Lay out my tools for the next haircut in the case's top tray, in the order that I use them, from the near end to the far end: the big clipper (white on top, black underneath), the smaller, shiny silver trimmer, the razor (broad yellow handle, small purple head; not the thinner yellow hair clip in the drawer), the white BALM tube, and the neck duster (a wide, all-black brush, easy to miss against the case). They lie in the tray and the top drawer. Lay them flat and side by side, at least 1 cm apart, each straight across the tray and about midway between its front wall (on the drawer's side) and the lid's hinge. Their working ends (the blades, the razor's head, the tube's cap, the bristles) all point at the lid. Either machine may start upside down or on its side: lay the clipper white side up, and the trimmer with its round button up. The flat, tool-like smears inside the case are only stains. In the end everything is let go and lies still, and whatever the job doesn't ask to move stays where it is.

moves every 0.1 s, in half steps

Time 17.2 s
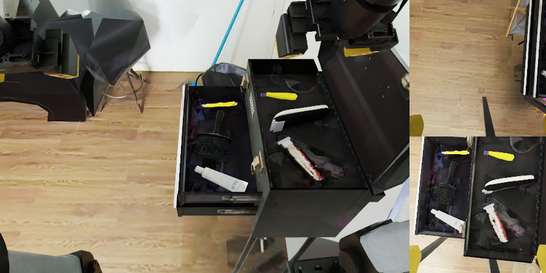C552 R542566348495589546600500510093 L432572338494589545599502511093

R488500511497502507466 L527512502498498498470
R476498524493502516466 L554526505497496497470
R475498524493502516482 L554526505497494497484
R468492530493504522500 L558520504502488498500
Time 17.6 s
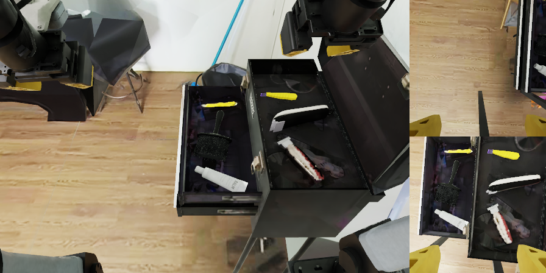C552 R540567351493590542599504509060 L440578339497592540600500508064

R464488530493504526500 L557512506506484499500
R459484536492506530500 L569518506506484499500
R467490528493506526500 L550510503506484499500
R465490526493506526500 L546510506506480499500
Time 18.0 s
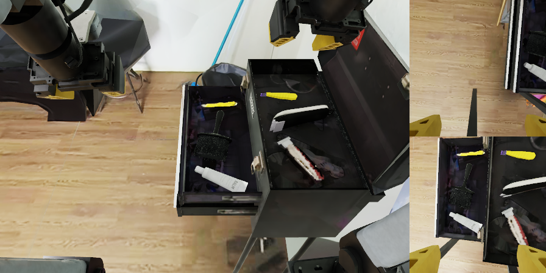C552 R535567356484591539599514507060 L451583340497593538599499511064

R461488529492506528500 L551512507508480498500
R455484538493506532500 L567522508505482497500
R464488530493504526500 L551516507503484497500
R463490528491504526500 L547516510503480497500
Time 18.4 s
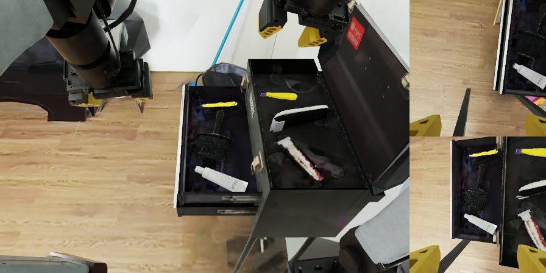C552 R531567360475590535597525503060 L461586340497593538599498514064

R458484532492504528500 L552524515502480498500
R455484538491506533500 L569536516500482498500
R463490528491504526500 L552530513500484498500
R463490527491504526500 L550528514500482498500
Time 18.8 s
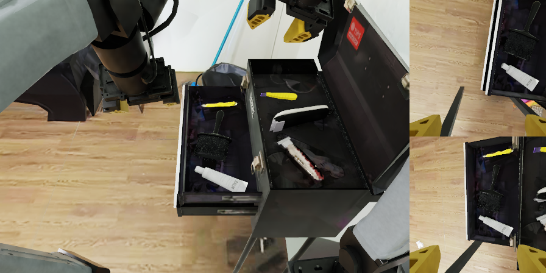C552 R526567365466589531593536500060 L472591341496593536598497518064

R460486531492504530500 L554528515502482498500
R453482539491506533500 L570536513500484498500
R462486533494504528500 L554530511500486500500
R464488530493504526500 L552530513500484500500
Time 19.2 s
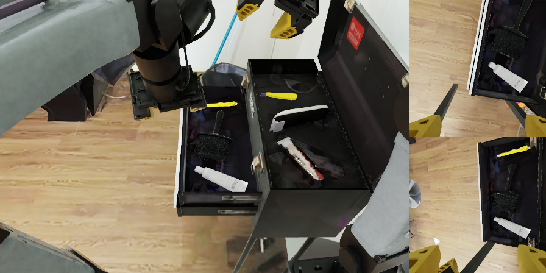C552 R521567370458586528589545496060 L482597342497594534597496522064

R467486526493504526500 L554528513500484500500
R464482532494504528500 L570534513500484498500
R469486529497504523500 L556522514502486498500
R478488519498502517500 L557516518503486497500
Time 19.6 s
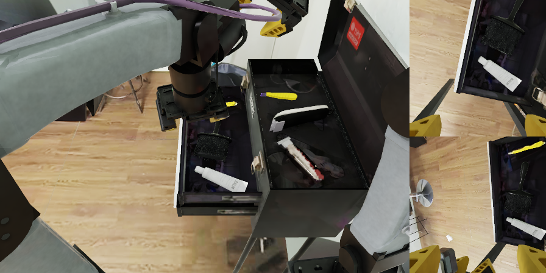C552 R517567373451583526585553492060 L492604342495595529596497526064

R486486511501500512500 L564510521505484495500
R490486508502500510500 L578516522505486495500
R492488508502500508500 L561514517503488497500
R492490508502500508500 L559516518503486497500
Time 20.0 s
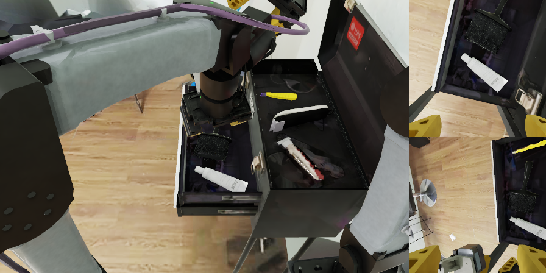C552 R517566374449582526583555492060 L502609343496596528595496530064

R493492508501500506500 L563514519503486495500
R495494507 L578520520503486495500
R497498505 L563516515503488497500
L563520515502488498500
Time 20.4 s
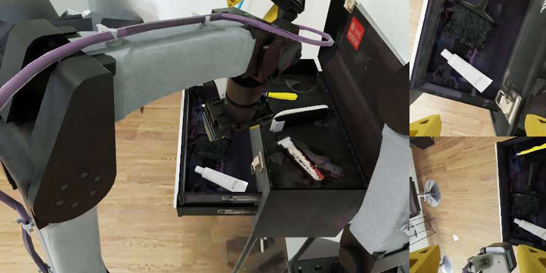C552 R516565375447581527582557492060 L513613345496596527594494534064

L565520515502488498500
L578524518501488496500
L561520509500490498500
L561522507500488498500
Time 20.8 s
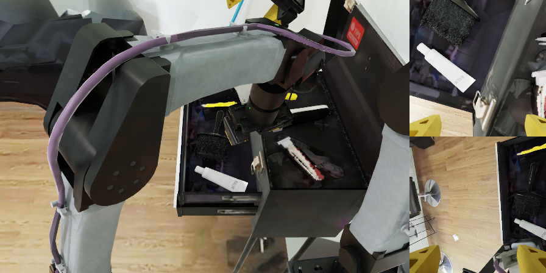C552 R516565375447580527582557492060 L523618347497596526592493537064

L565522508499488496500
L578528510497488497500
L558528504496490499500
L558530502494490499500
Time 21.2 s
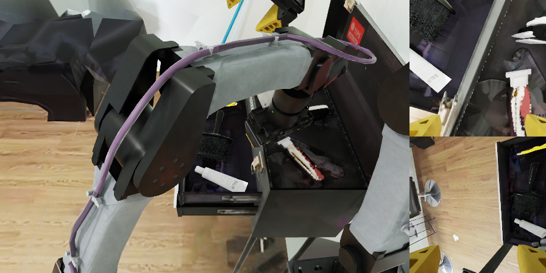C552 R516565375447580527582557492060 L535623349499596527591490541064

L557528498494490499500
L563528499494490499500
L553532489490492502500
L527526482489494506500
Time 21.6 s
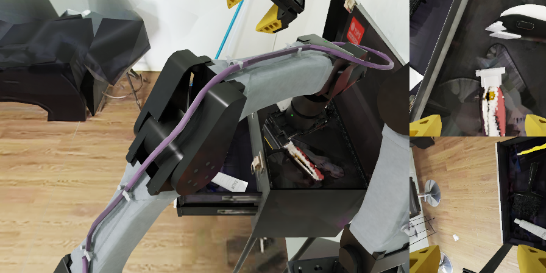C552 R516565375447580527582557492060 L546627352502596527589486544064

L517520484489494506500
L511516485489494506500
L515516486491496506500
L513522483489498506500
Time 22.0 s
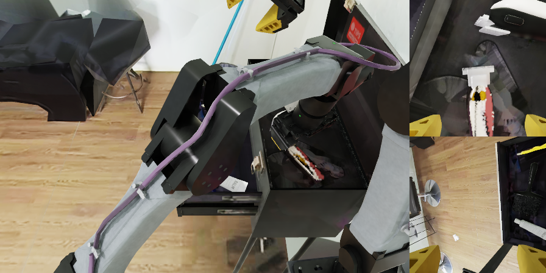C552 R516565375447580527582557492060 L550628353502596526587485546064

L510522479490498508500
L508520480489498506500
L506518480491498506500
L506518480492498508500
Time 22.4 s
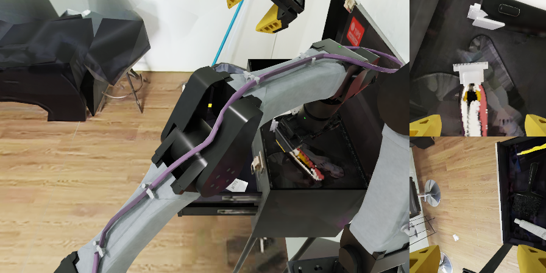C552 R516565375447580527582557492060 L552629353502597525587486547064

L504516483492498508500
L501516484492498508500
L491514479492498508500
L489512480492500508500
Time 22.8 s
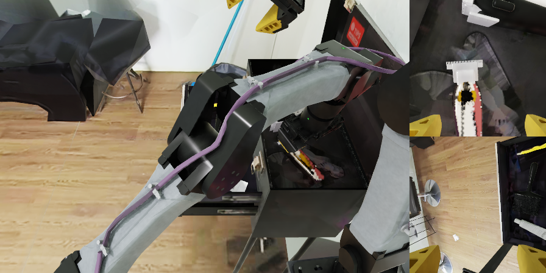C552 R516565375447581527582557492060 L554630353502597525587486548064

L490512482492500508500
L490512482492500508500
L492510483493500508500
L495508489495500505500
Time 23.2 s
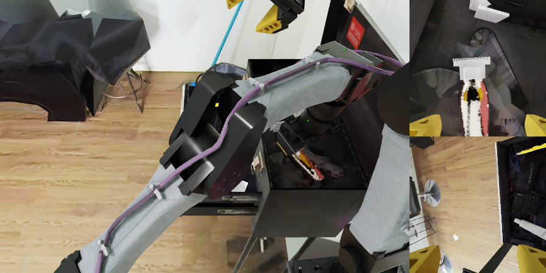C552 R516565375447581526582557492060 L553631351500597523587489548064

L498504492
hold
hold
hold
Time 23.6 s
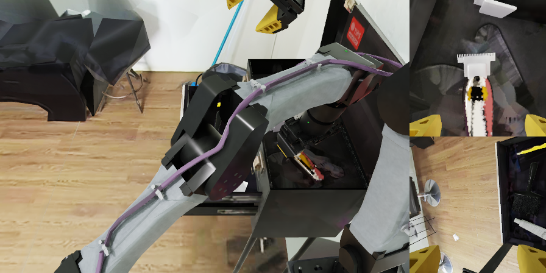C552 R516565375447581526582557492060 L553632350498598521587491548064

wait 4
L503500503500498500500
L508502507500496500500
L505512505
L498522498497496505500
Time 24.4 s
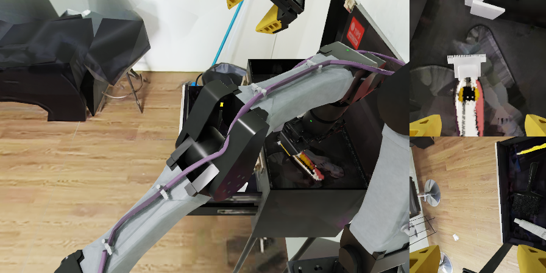C552 R516565375447581526582557492060 L555632351500598522586489549064

L493536495495496507500
L493548495494498510500
L495556495494498510500
L497556497493500508500
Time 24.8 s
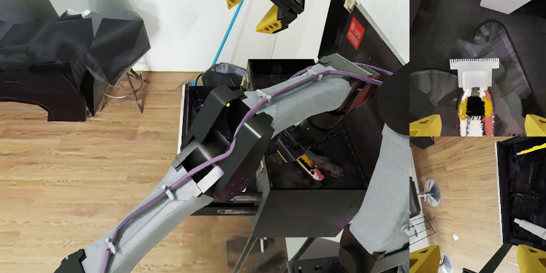C552 R516565375447581526582557492060 L553639350495598519586495551064

L495544497497500505500
L495534495498500502500
L498520498
L502506502
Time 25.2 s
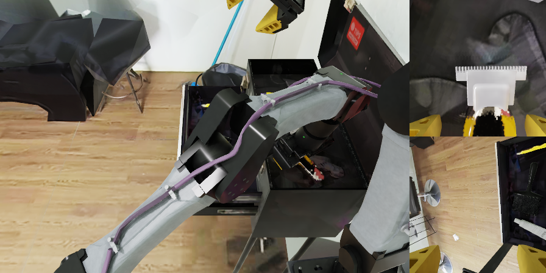C552 R516565375447581526582557492060 L552645349491598516586499551063

L505498503
L505498503
L505498503
L505498503
L505500503502500498490
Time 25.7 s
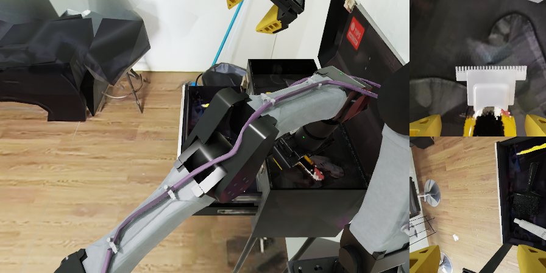C552 R516565375447581526582556492060 L552645349492598516586499551061

L502500502502500498490
L504498501502500498481
L502500502502500498481
L505498503502500498481
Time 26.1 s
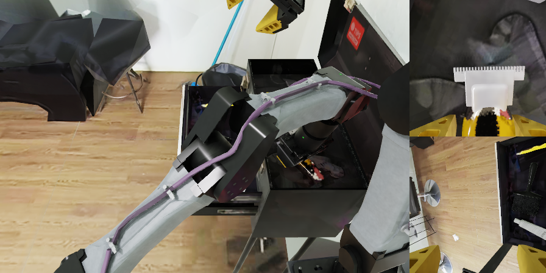C552 R516565375447581526582556492060 L552645349492598517586498551036

L504498501500500498481
L502498500500500500481
L502500500500500500481
L502498500500500500490
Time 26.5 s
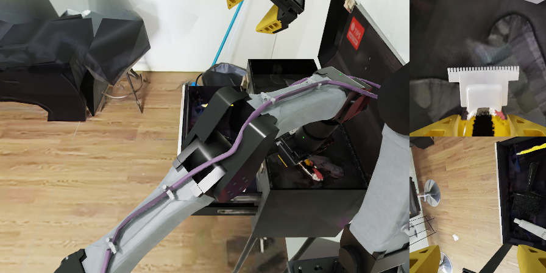C552 R516565375447581526582556492060 L552645349492598517586498551033

L502498500500500500490
L502486500502500498490
L502472502503500495490
L502440502506500490490
L502410502509500486490
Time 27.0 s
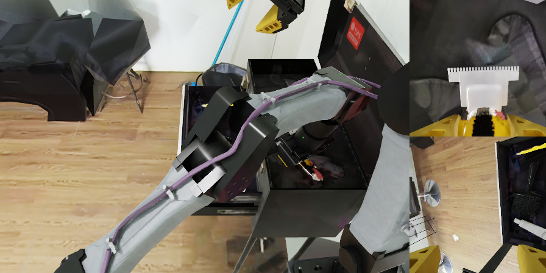C552 R516565375447581526582556492060 L552645349493598517586498551032

L493394504513500475490
L486380509515500464490
L490388512515500466490
L509404525516502470490
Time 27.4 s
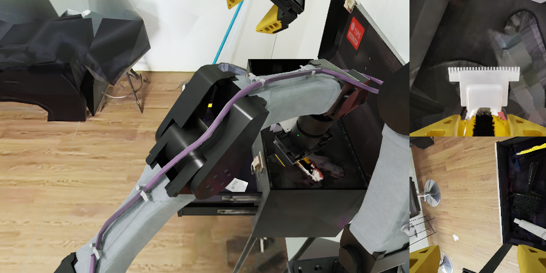C552 R516565375447581526582556492060 L549636346501598519586490551032

L515430532514500479490
L503456524510500488490
L494460518507500492490
L494460518507500492490
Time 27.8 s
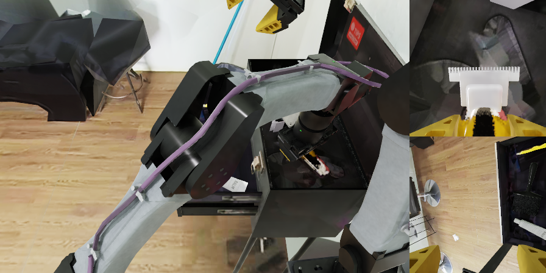C552 R516565375447581526582556492060 L551634348505598521585485551032

L493460516507500492490
L497462513507502492490
L501470506505502495490
L504486501
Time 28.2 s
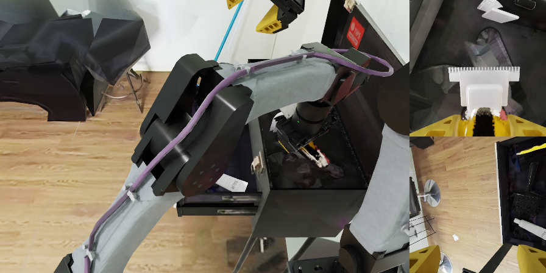C552 R516565375447581526582556492060 L550629350508597524584480550032

hold
L502506498
L502506498
L502506498
L502506498
L502506498
L502506498
L502506500
L500506500
L500506500
L494496499507506505490
L488488501518514508490
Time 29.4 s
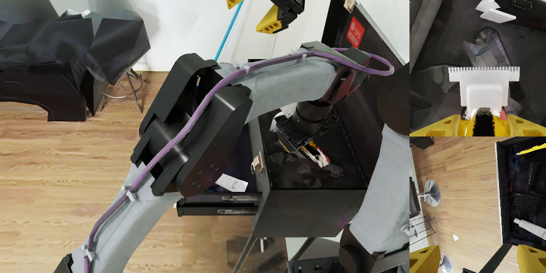C552 R516565375447581526582556492060 L550629350508597524585480549032

L478476501529522512490
L472452502542526513490
L477428507552532511490
L483414516557534508490
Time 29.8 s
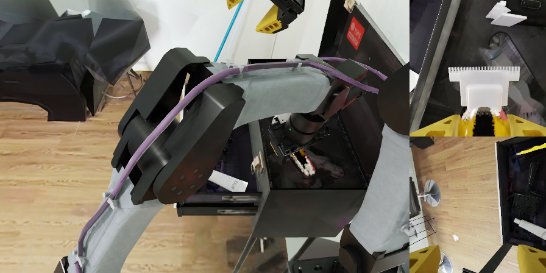C552 R516565375447581526582556492060 L545628348505594535592483534032

L482418520557532510490
L480428523558532512490
L478434521558532514490
L478432521558532514490
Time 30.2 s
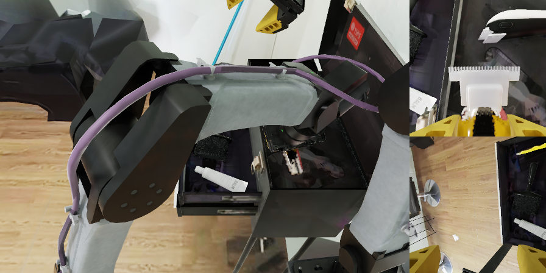C552 R516565375447581526582556492060 L540621348507585553598484513032

L482426522560532512490
L485418524561530509490
L484416522561530509490
L486414521561530509490
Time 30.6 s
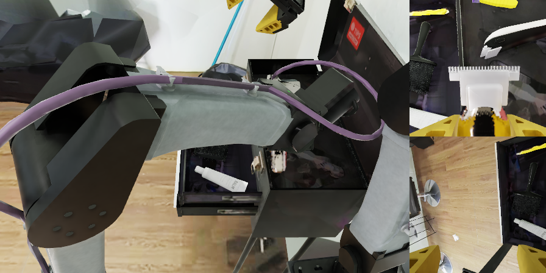C552 R516565375447581526582556492060 L536615348512573568599491492032

L488414521563530507490
L488414521563530507490
L488412519563530507490
L490406519562530505490
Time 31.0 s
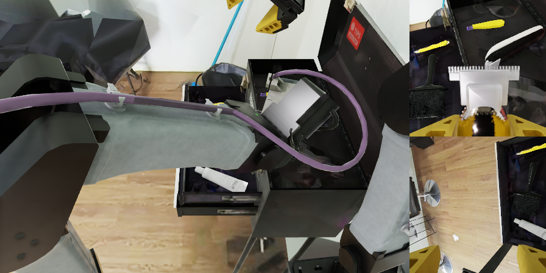C552 R516565375447581526582556492060 L532610348521558578596503472032

L488402519562528503490
L488400519564528501490
L486400519562528501490
L484400520562530501490
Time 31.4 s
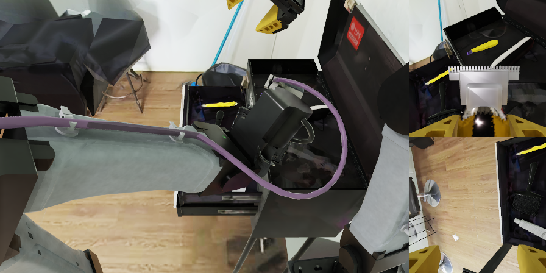C552 R516565375447581526582556492060 L528604347532542585589518457032

L485400518561532499490
L488398513561534497490
L490396508561536497490
L491394504561536497490
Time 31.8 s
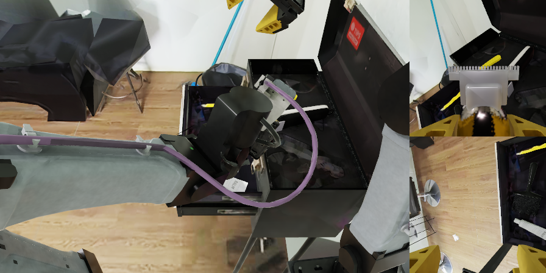C552 R516565375447581526582556492060 L524598349543528586579534449032

L490392500561538497490
L489392498563540497490
L489392494563542499490
L488394490563542499490
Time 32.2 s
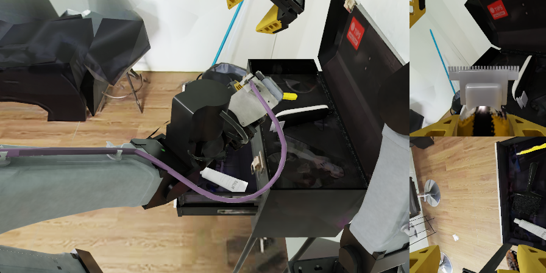C552 R516565375447581526582556492060 L520591350556514581567549445032

R498502492495496507500 L491392486563542499490
R495506485491494516500 L490394482565544498490
R490506473486488528500 L489396478566544500490
R485498467484484538500 L486398474566546502490
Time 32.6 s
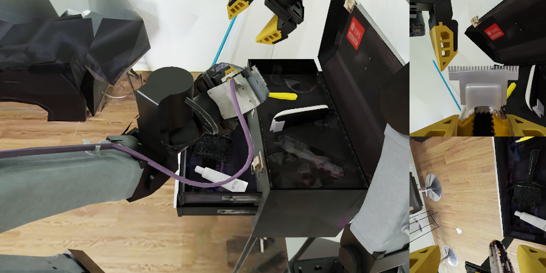C552 R516570373444580519580559487060 L517584351569502572555563445032

R477484462487482546500 L487398470566546502490
R473476459491478551500 L486400466566546504490
R470474457491478553500 L486400464568546504490
R471474459491476555500 L486398464569548506490
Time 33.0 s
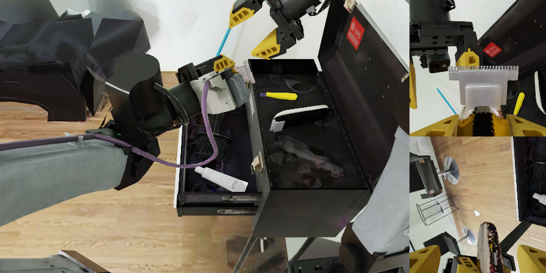C552 R515573367429570506568571483060 L513578350581494558542576449032

R471476459490478555500 L486398466571548505490
R472474457490478555500 L487404468571546507490
R475472462493480551500 L492440473560538505490
R479466468497482544500 L499478476546528504490
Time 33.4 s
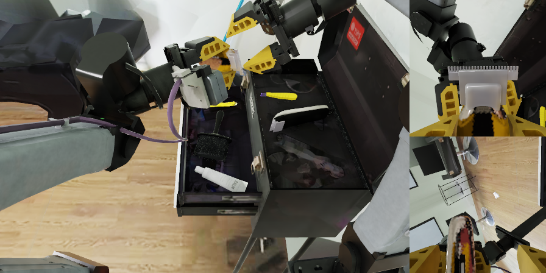C552 R512575362416554494554581479060 L510569347591485539531587463032

R484464475500486537500 L502500481533520501490
R487466478501488533500 L499502486527514500490
R491472479498490529500 L494506491522508499490
R492476481497492525500 L492508493516506499490
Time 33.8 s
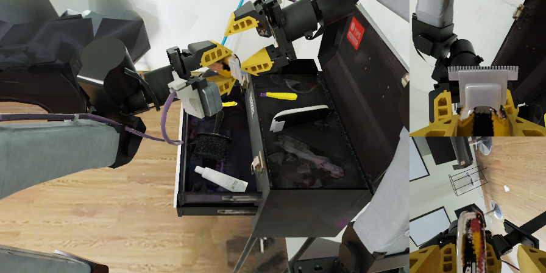C552 R511574361411545491546587481060 L511570345594483530527591468032

R493480479495492526500 L493506495512504499490
R493482477492492528500 L493504497510502498490
R493484475490490531500 L494502499508500498490
R493482479491492526500 L494502501508498498490
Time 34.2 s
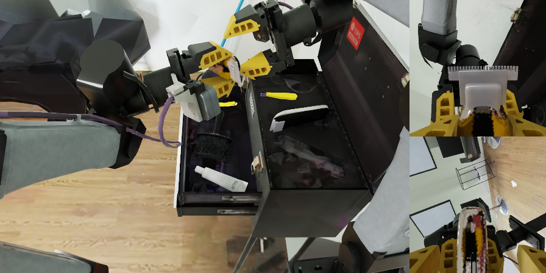C552 R510574359409538487540590482060 L511570344594482528527592470032

R495482485492494520500 L495506503
R497486488491498514500 L495506503
R498488490488498513500 L495504503
R498488490488498513500 L497500503
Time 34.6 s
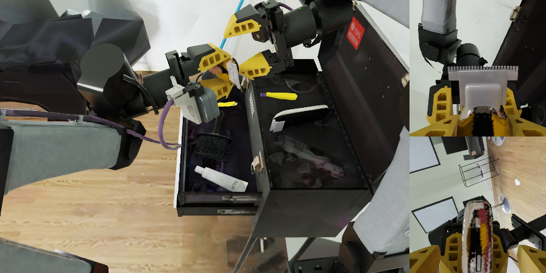C552 R509574358408536486538591483060 L510571345594481528527592472032

R498488492490498512500
R499490494490500510500
R500496498493500506500
R500500500495500503500
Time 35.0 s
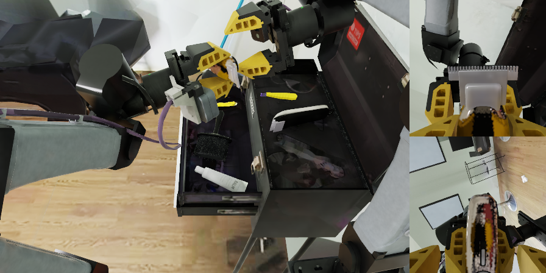C552 R509572357406531485534592481060 L510570345594480528528592473032

hold
R500504502
hold
hold
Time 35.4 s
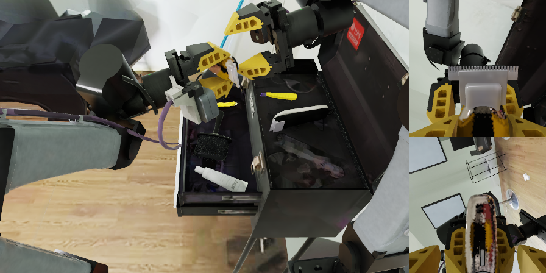C552 R509572357406530484533592479060 L510570345594480528528592473032

hold
R492504500
R484506499
R478510501
R471506500
R467500497508498500500
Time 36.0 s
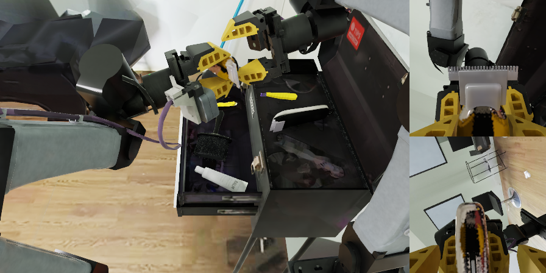C552 R507576357406530483534590474060 L510570345594480528528592473032

R464494495510500500500
R475484497513500501500
R477480497515500501500
R479478496516500501500
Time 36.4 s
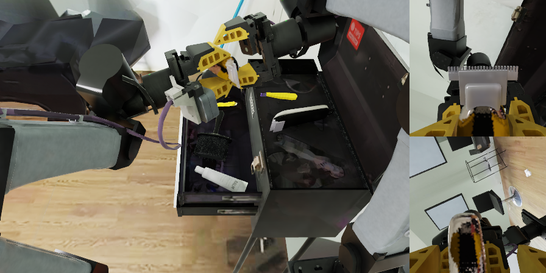C552 R504578357406530483534590472060 L510570345594480528528592473032

R478482493515500501500
R476482491515500501500
R476482493515500501500
R474482495516500501500
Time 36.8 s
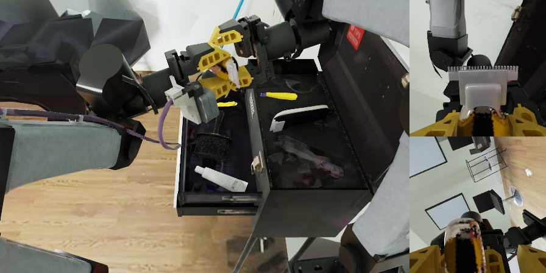C552 R502579357406529482533590472060 L510570345594480528528592473032

R481480496516500501500
R487478497516502499500
R491478498516502499500
R493478495516502499500
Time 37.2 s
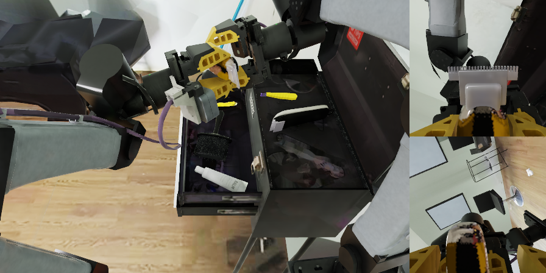C552 R501578357406529482533590472060 L510570345594480528527592473032

R493480495516500499490
R493480495516500499490
R493482497514500499481
R496490501510500498481
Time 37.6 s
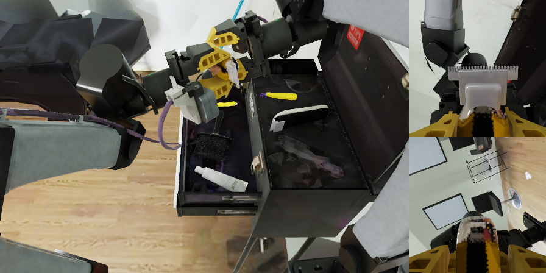C552 R500576356406530484533591477040 L510570345594480528527592473032

R498498502506502499481
R499502504502500500481
R498500502502500500481
R500500502502500500490
